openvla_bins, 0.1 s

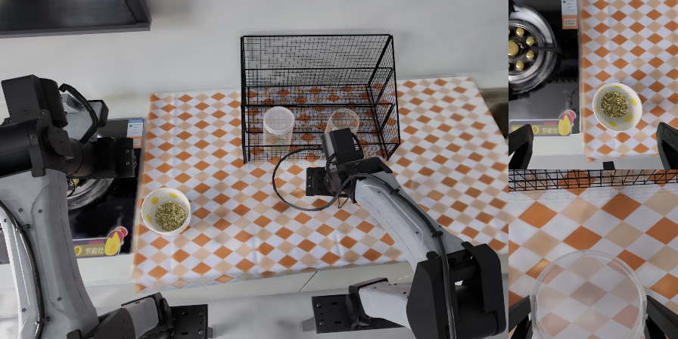R 187 38 818, 0 10 99, 100 4 0, 81. L -281 -16 604, -4 2 100, 100 -6 4, 98. Camera 827, 0 -47 -88

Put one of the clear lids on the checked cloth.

128 131 132 127 128 128 106 128 128 128 128 128 128 255
